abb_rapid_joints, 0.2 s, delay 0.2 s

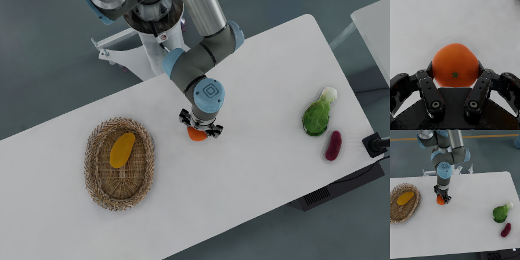R joints 133 -104 -121 -40 81 64, 484 206 55, 16 -7 -98, -37 -93 1, 69. Camera 633 205 1073, -15 -1 -99, -6 100 0
MoveAbsJ [132.6,-103.9,-121.5,-40.4,80.8,63.9], vmax, fine, tool0;
g_MoveTo 69.0;

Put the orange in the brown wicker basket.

MoveAbsJ [122.1,-101.1,-113.9,-48.9,81.8,53.4], vmax, fine, tool0;
g_MoveTo 29.0;
